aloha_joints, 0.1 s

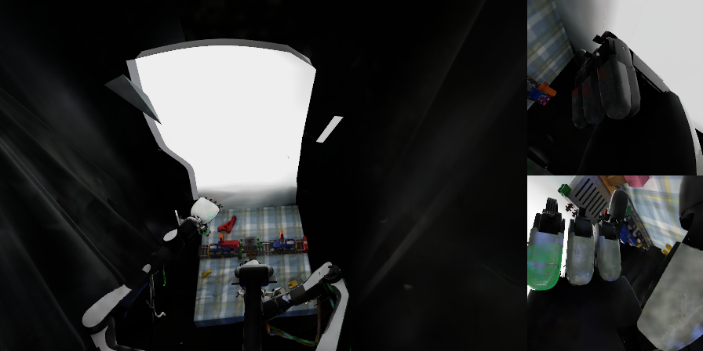R joints -31 -98 41 -104 -92 16, 335 9 59, 16 29 -94, -96 -18 -22, 55, tips 52 118 67, 60 39 74, 27 85 -6, 44 78 -15, 57 75 -29. L joints 8 -52 65 66 -1 11, 543 185 196, 8 -46 -89, 84 -45 31, 77, tips 33 -125 75, 39 -22 84, 19 -77 4, 34 -75 -9, 48 -74 -22. Camera -47 -45 1183, 64 0 -77, -3 -100 -3
[0.132, -0.914, 1.139, 1.144, -0.015, 0.189, 0.81, 0.033, -0.125, 0.075, 0.039, -0.022, 0.084, 0.019, -0.077, 0.004, 0.034, -0.075, -0.009, 0.048, -0.074, -0.022, -0.546, -1.715, 0.709, -1.822, -1.613, 0.284, 0.58, 0.052, 0.118, 0.067, 0.060, 0.039, 0.074, 0.027, 0.085, -0.006, 0.044, 0.078, -0.015, 0.057, 0.075, -0.029]

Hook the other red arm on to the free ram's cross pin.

[0.112, -1.034, 1.201, 1.139, 0.185, 0.112, 0.72, 0.034, -0.123, 0.075, 0.039, -0.023, 0.084, 0.019, -0.077, 0.004, 0.034, -0.075, -0.009, 0.048, -0.074, -0.022, -0.532, -1.717, 0.705, -1.840, -1.614, 0.281, 0.64, 0.052, 0.117, 0.067, 0.060, 0.040, 0.073, 0.027, 0.085, -0.006, 0.044, 0.078, -0.015, 0.057, 0.075, -0.029]
